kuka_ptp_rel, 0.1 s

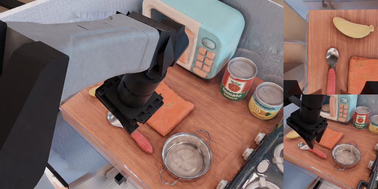R joints 10 90 57 -56 -19 -79, 249 60 53, -4 33 -94, 100 0 -4, 37. Camera 33 -156 593, 42 40 -81, 68 -73 0

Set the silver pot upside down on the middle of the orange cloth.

PTP_REL {A1 0.10, A2 -0.03, A3 -0.02, A4 0.13, A5 0.10, A6 0.26}
GRIP(37.6)
